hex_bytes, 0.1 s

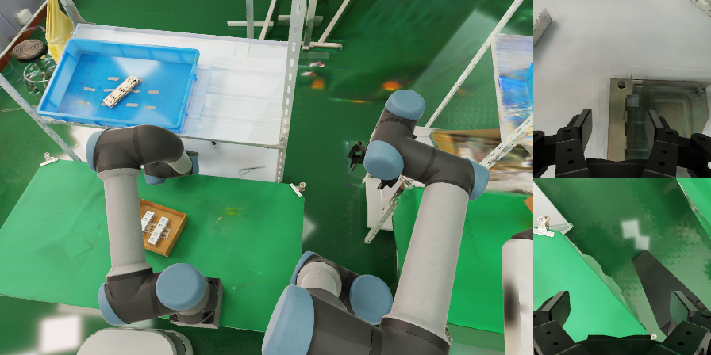R 311 754 458, 1 100 -2, 71 -3 -71, 85. L -432 1260 888, 11 86 50, 98 -1 -19, 47. Camera 1311, 2 86 51, 100 -3 0

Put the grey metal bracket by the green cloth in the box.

8008008008008008000027EB80081F800800800717
